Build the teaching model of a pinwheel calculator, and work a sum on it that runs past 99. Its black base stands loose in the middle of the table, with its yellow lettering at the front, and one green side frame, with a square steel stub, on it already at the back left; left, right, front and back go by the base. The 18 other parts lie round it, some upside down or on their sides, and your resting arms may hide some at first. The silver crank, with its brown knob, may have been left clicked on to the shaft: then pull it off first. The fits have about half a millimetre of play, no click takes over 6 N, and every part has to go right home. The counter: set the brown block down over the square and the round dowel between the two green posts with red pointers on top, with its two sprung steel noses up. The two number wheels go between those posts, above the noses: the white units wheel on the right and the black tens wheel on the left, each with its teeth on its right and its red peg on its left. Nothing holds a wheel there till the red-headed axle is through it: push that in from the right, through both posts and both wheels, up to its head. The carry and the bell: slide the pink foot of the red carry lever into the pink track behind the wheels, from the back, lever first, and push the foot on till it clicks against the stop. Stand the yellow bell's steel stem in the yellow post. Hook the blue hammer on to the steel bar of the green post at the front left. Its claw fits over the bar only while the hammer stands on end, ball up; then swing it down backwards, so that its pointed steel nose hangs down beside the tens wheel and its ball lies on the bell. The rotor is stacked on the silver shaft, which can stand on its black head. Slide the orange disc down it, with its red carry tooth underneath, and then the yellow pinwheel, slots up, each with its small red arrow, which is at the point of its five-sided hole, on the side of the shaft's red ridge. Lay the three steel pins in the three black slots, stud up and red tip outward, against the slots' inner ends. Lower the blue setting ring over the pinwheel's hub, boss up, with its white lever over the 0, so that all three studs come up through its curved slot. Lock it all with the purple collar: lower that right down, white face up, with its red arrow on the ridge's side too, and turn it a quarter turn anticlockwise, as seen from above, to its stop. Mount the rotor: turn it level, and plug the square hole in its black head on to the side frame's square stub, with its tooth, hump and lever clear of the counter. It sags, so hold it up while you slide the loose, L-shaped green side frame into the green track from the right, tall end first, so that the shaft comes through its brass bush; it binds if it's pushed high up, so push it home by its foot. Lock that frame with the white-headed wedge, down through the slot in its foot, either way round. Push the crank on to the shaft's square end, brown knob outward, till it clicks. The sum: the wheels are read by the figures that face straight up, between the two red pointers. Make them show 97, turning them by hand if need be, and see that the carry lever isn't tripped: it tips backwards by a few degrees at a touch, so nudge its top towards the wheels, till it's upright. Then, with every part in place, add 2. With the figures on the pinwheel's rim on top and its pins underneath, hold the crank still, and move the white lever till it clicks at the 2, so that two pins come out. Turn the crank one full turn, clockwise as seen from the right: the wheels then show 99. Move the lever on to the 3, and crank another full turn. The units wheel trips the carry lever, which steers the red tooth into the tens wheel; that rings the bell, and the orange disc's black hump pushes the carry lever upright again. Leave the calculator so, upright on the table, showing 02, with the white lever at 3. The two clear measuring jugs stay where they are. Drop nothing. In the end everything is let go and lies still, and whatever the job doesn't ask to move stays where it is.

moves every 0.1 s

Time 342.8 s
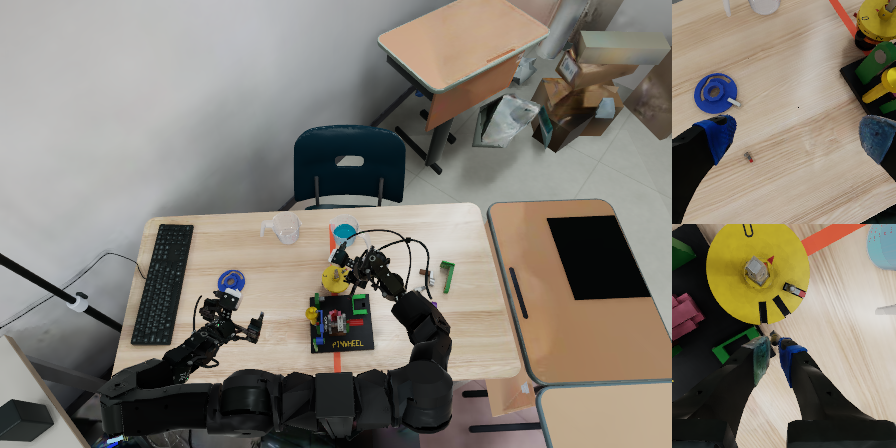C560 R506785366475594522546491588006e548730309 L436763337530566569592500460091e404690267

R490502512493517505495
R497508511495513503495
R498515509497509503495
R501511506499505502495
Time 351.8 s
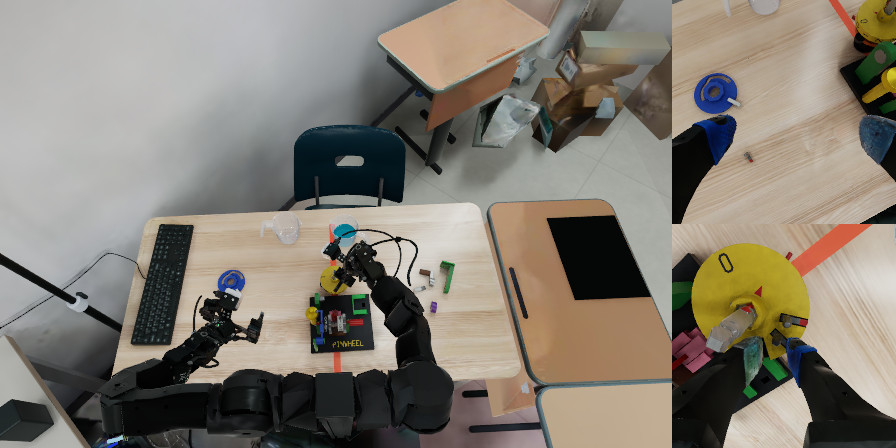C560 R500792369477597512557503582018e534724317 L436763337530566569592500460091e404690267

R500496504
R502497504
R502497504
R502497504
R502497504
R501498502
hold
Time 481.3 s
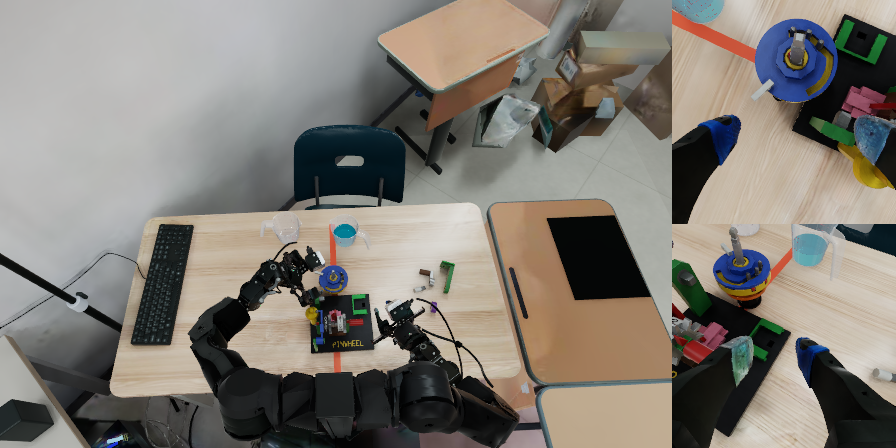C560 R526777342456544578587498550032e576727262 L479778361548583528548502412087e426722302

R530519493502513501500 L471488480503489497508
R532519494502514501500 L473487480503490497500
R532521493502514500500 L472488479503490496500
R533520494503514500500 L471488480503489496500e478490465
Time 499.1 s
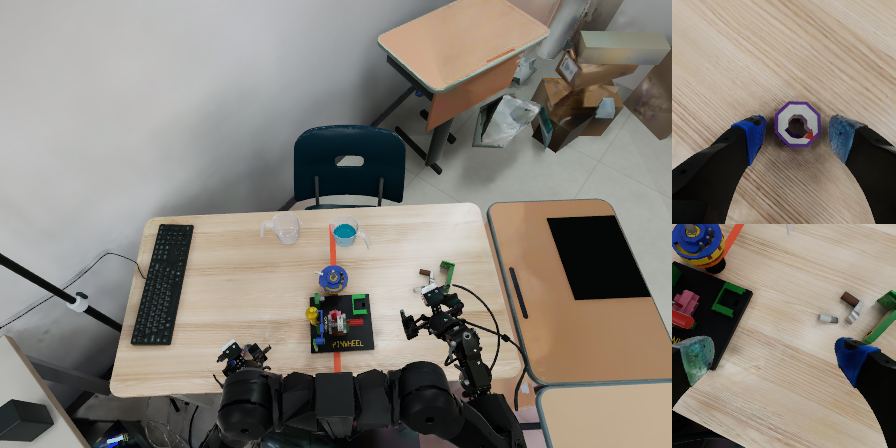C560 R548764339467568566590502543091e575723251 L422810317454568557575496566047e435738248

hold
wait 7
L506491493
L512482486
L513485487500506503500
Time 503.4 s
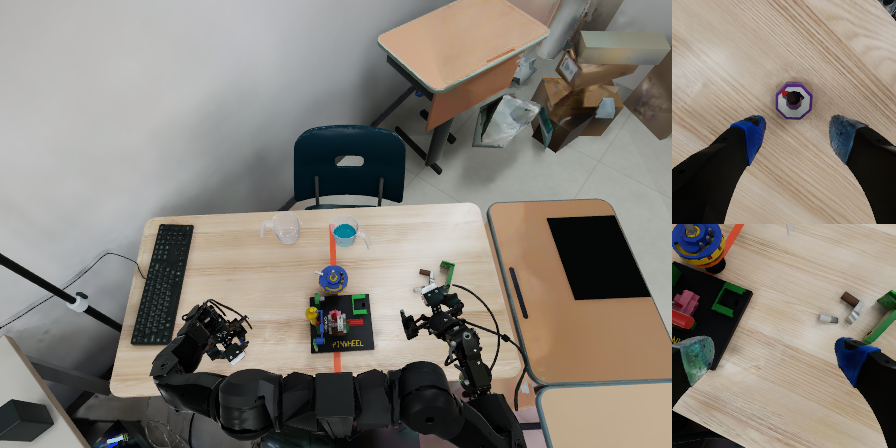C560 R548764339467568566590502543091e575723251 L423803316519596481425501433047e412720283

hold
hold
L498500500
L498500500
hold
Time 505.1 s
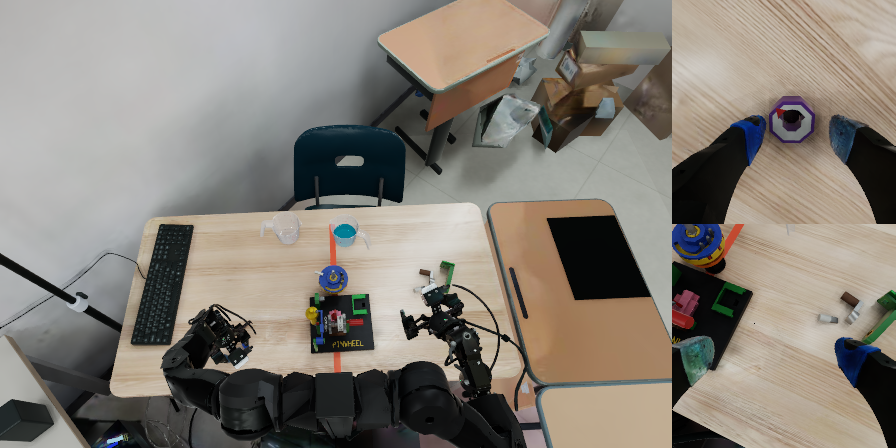C560 R548764339467568566590502543091e575723251 L423810315517596479425499434047e415723286

L501501500500500500471
L501501500500500500471
L501501500500500500483
L502501500500500500488
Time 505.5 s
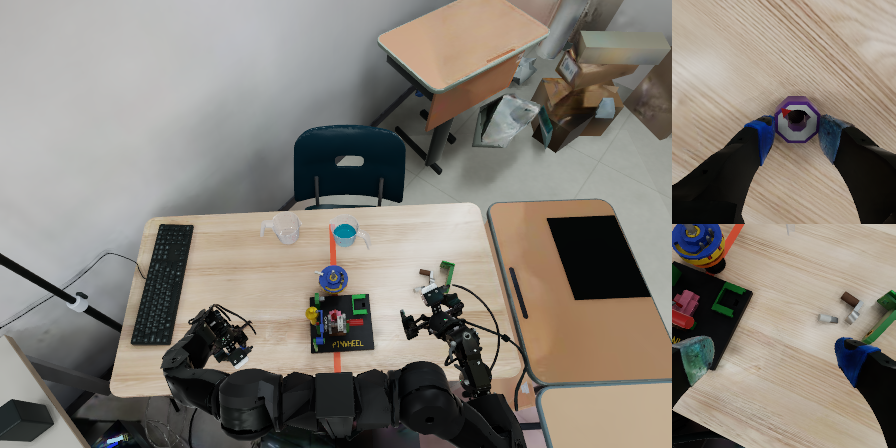C560 R548764339467568566590502543091e575723251 L423810315517596479425499434032e415723286

L502501500500500500488
L502501501500501499488
hold
hold
hold
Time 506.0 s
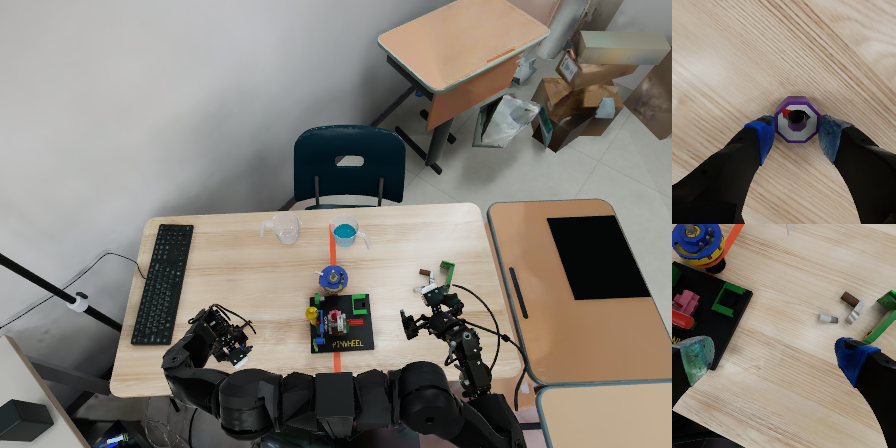C560 R548764339467568566590502543091e575723251 L423810315517596479425499434032e415722286

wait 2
L502489501501500499490
L503477501
L506474505505495493490
L510477510509491488490
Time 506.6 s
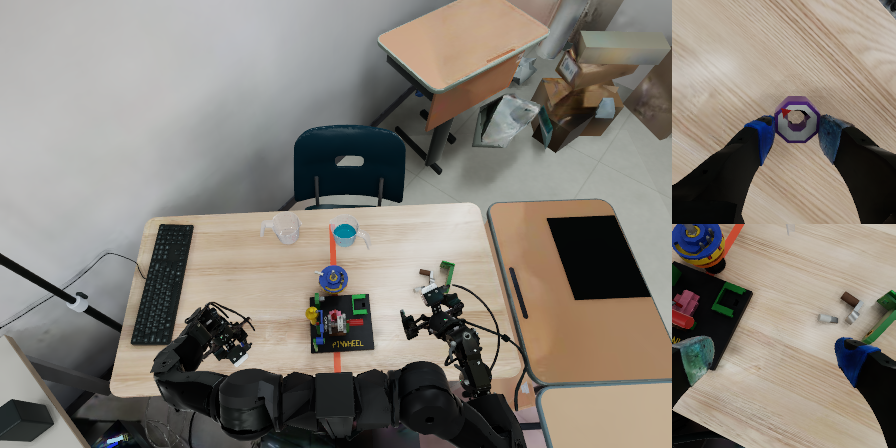C560 R548764339467568566590502543091e575723251 L426803316525596484428507430032e411719282

L515477513511489486490
L518477514512487485490
L524473520515483485490
L528471522516480486490
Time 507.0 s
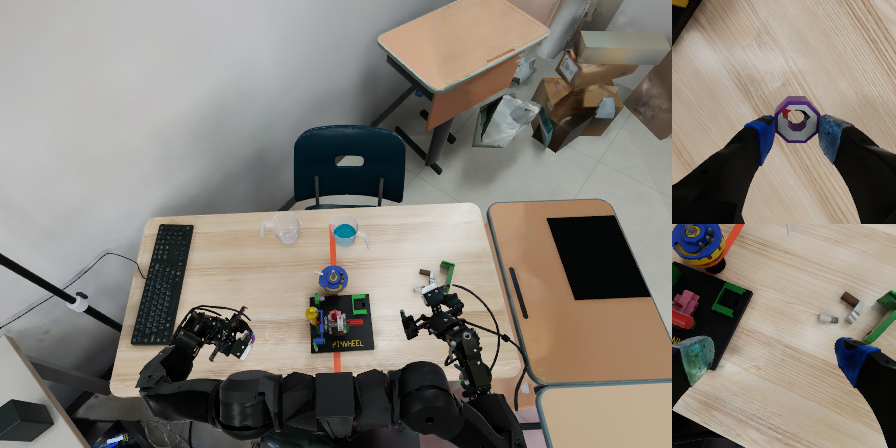C560 R548764339467568566590502543091e575723251 L435793324546588511451536420032e408715275

L535470525515478486490
L538471525513476487490
L539473526510473490490
L538475524507472491490
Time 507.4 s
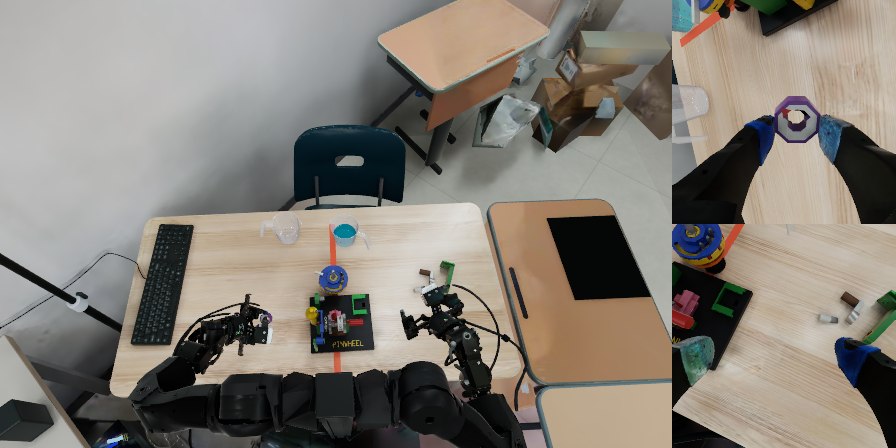C560 R548764339467568566590502543091e575723251 L448783336546576545491555417032e408715270

L537477523503471492490
L537480521498470492490
L535481522493471494490
L535481523490472494490
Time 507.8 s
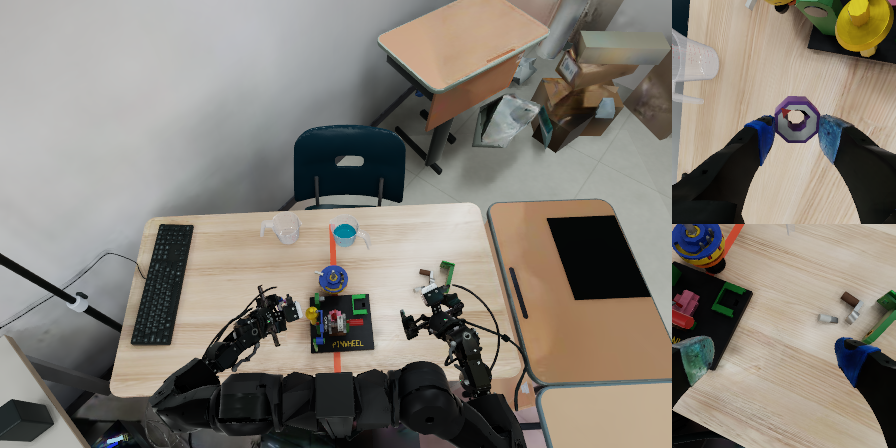C560 R548764339467568566590502543091e575723251 L460778344526579556533547418032e415726273

L534478526488474495490
L533479526485475495490
L528481526486478495490
L524485524486479495490
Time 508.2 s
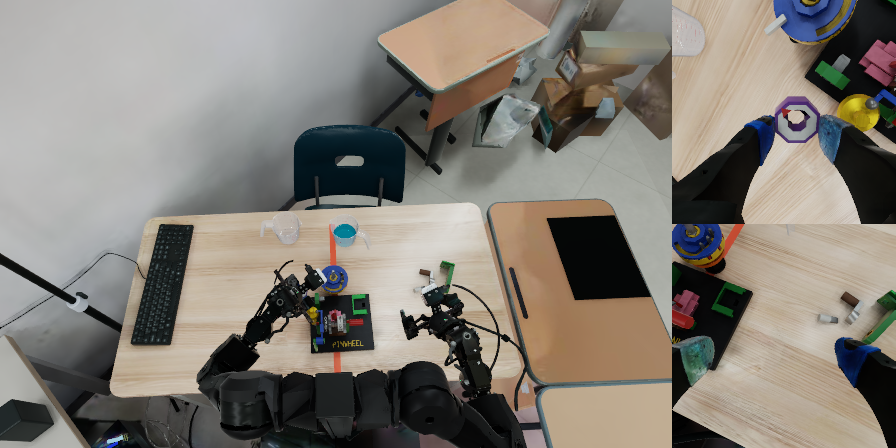C560 R548764339467568566590503543091e575723251 L472772351513589543563526426032e432737288

L520489521487481496490
L519490519488483496490
L517492517490484494490
L515492517493485492490
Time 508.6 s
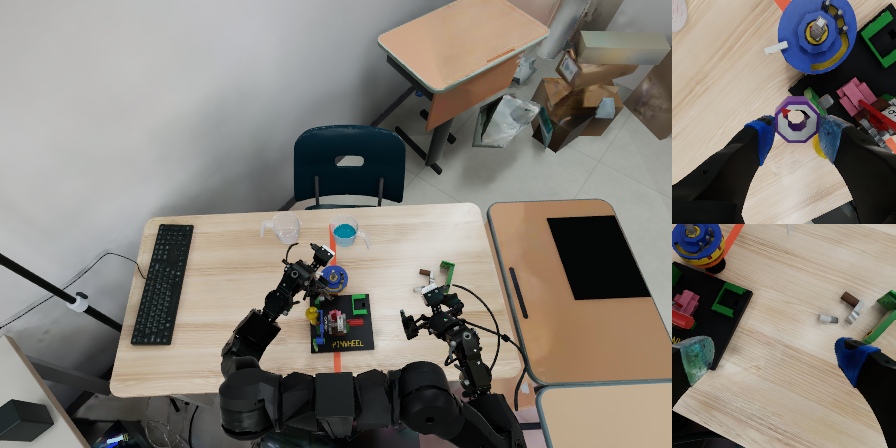C560 R548764339467568566590503543091e575723251 L480769358512595530581508441032e443736301

L515494517494485494490
L518494517493484495490
L521499519496491497490
L521504521
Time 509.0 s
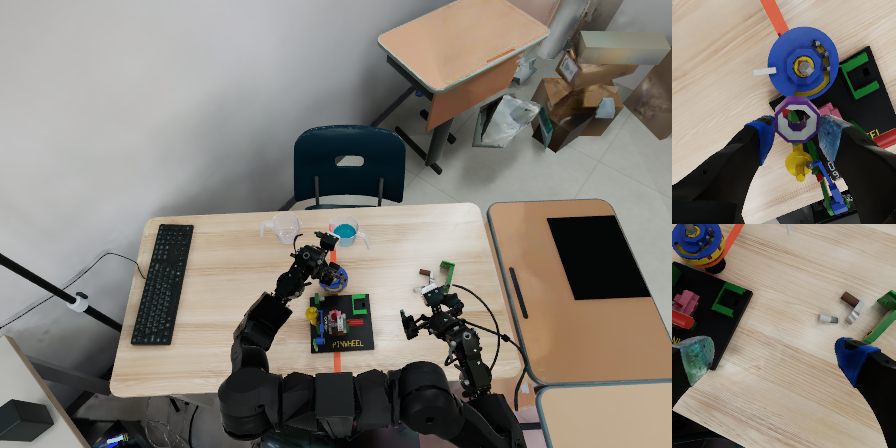C560 R548764339467568566590503543091e575723251 L488769364513596524589499455032e450731309

L519513517e514486515
L516518514e512487512
L503512510
L499503505
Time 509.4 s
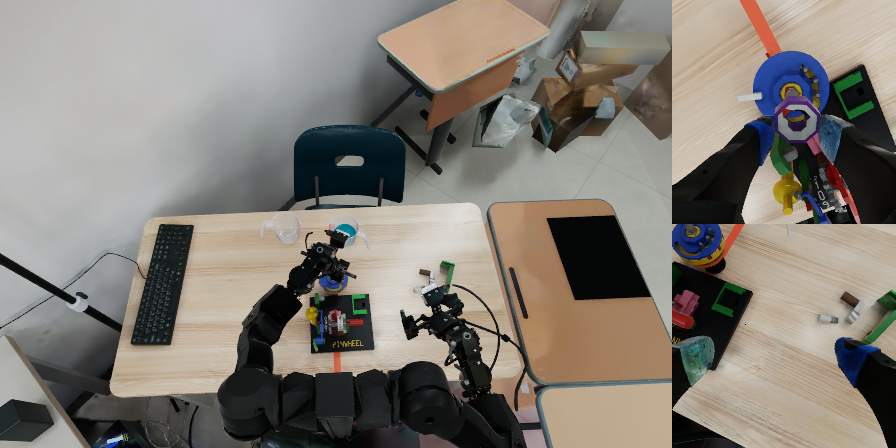C560 R548764339467568566590503543091e575723251 L493774367513597523590499456032e455727312

L499499503
L499498503
L500499503
L499499503
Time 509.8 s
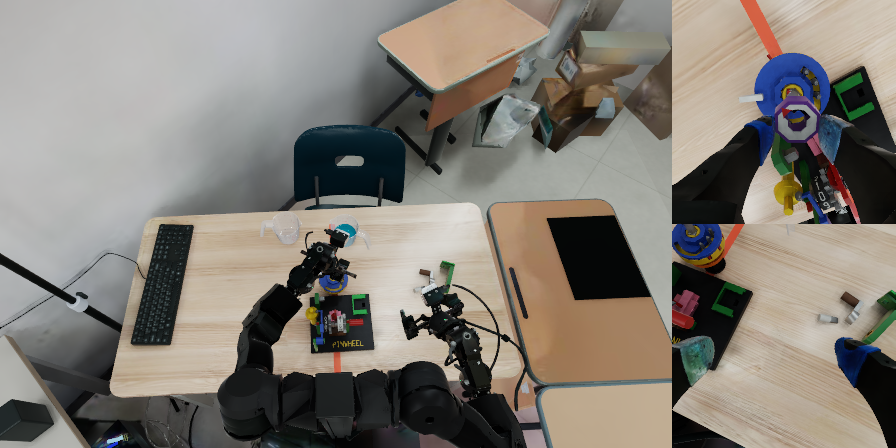C560 R548764339467568566590503543091e575723251 L493774368513596523590499456032e455727312

hold
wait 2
L500502501
L500505501
L500507499
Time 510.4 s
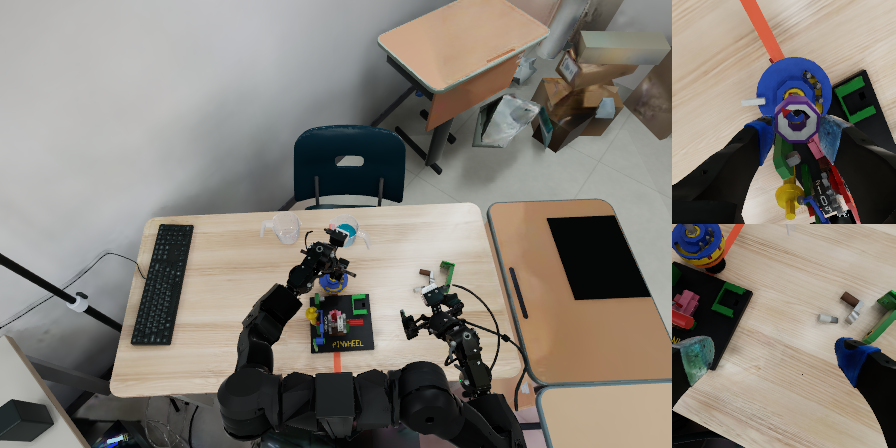C560 R548764339467568566590503543091e575723251 L493774369513596525590499456032e455727312

L500507498
L501507498e497495504
L500509498e496494504
L500500500500500500490
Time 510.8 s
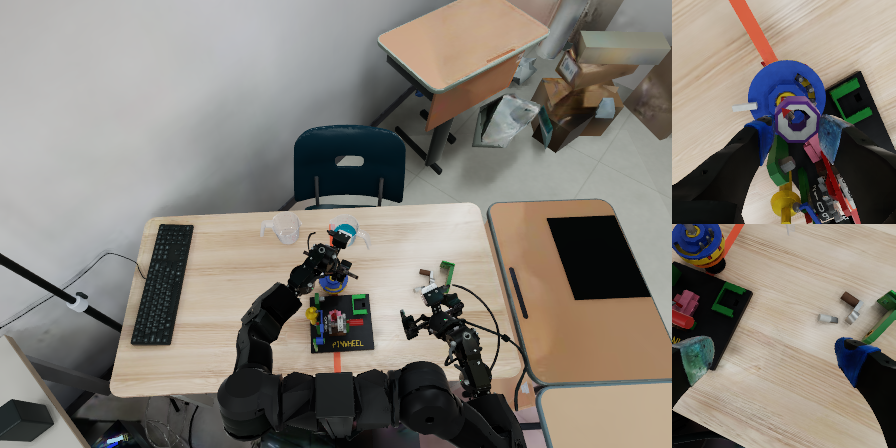C560 R548764339467568566590503543091e575723251 L495776368515596525589498454032e454726313

L500500500500500500490
hold
L500502499
L498500499
L495499499498500501490
L494500499
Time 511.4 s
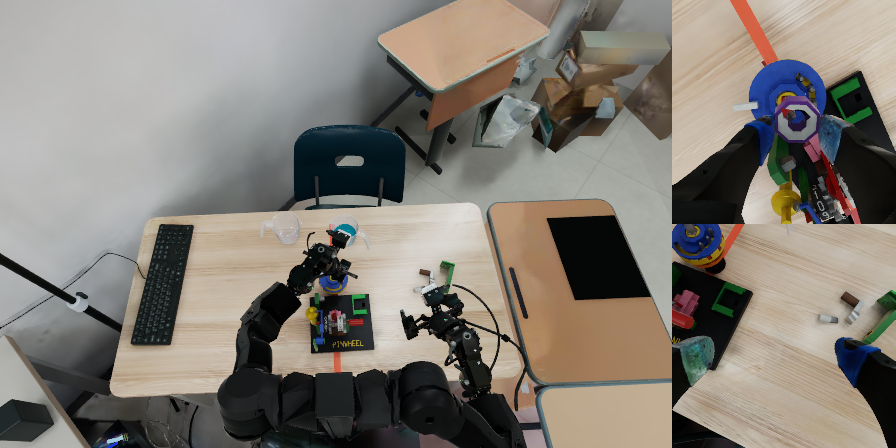C560 R548764339467568566590503543091e575723251 L494776369515596524589498454032e454726313

L495499501499499502490
L496501500
L498501499e497495503
L498501498e496496502
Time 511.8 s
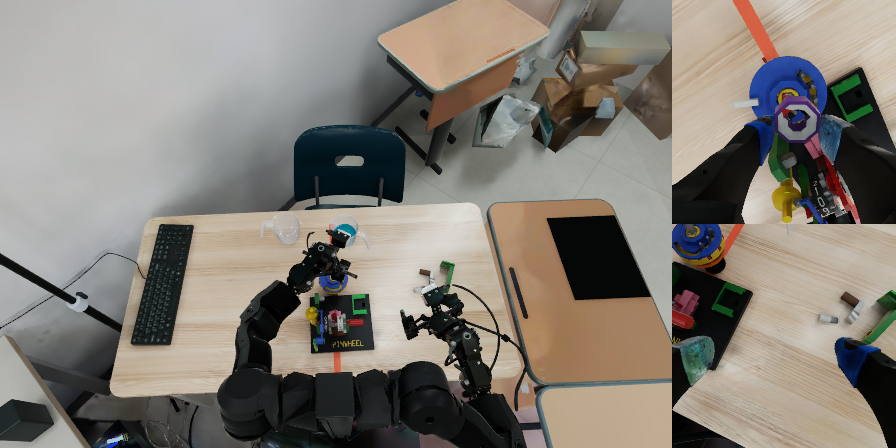C560 R548764339467568566590503543091e575723251 L494776368514596522589498454032e454725314

L496500501
L497500501
hold
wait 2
L500501499
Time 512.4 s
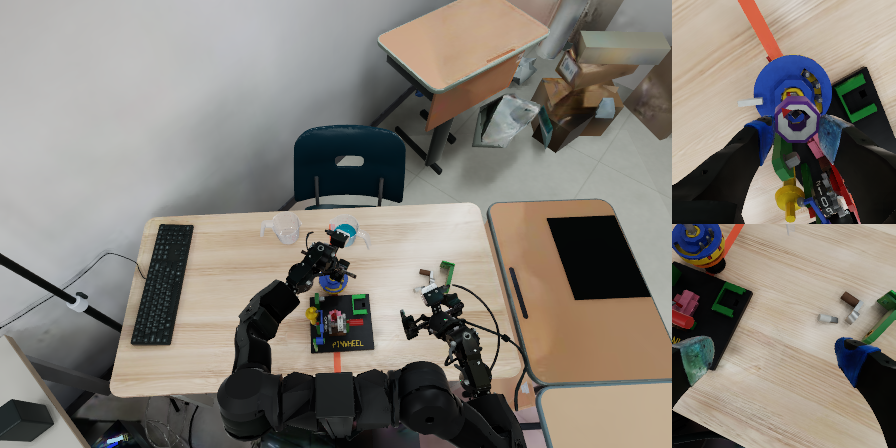C560 R548764339467568566590503543091e575723251 L493776368513597523589499455032e453724314

hold
L500502499
L500503499
L500503500
L501503500e497496502
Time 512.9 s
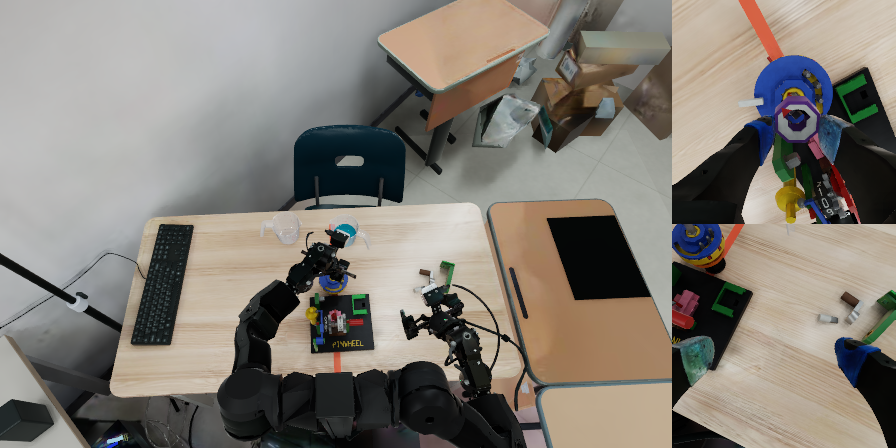C560 R548764339467568566590503543091e575723251 L493776368513596523589499455032e453724314

L501503500e497496502
L498501501
hold
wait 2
L501503500
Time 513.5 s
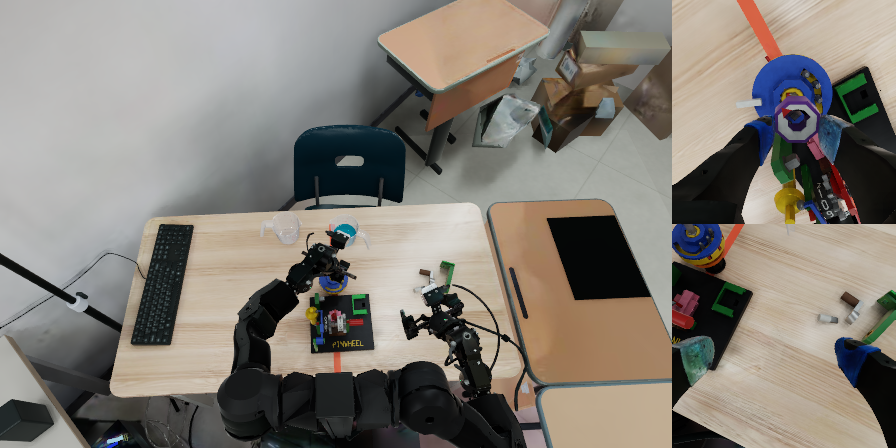C560 R548764339467568566590503543091e575723251 L493777368513596523589499455032e453723315

L501506500500499499490
L500507499
L500507499
L500508499
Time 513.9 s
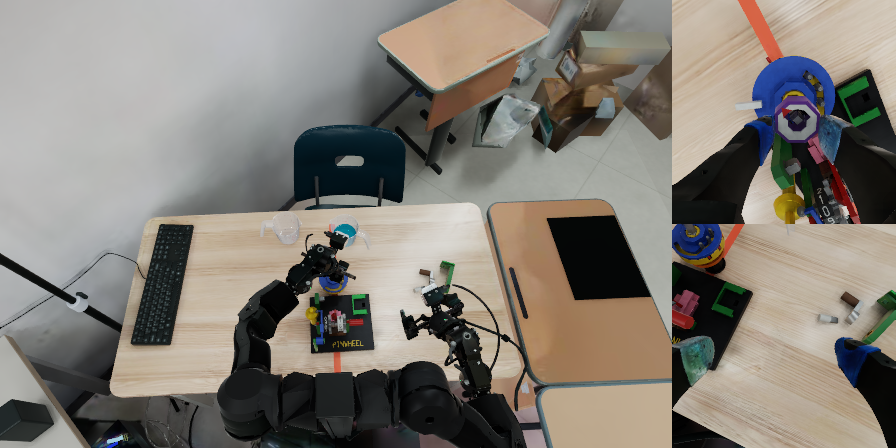C560 R548764339467568566590503543091e575723251 L493779369513596523590498456032e453724314

L500507500
L500508499
L500509499500499501490
L500508499
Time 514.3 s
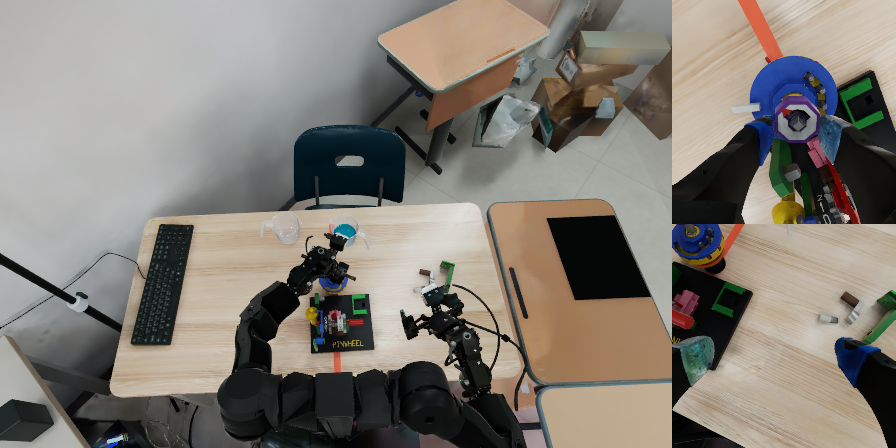C560 R548764339467568566590503543091e575723251 L493781368513596523590498457032e453725314

L501507500
L500509500
L500509499
L500508499500499500490
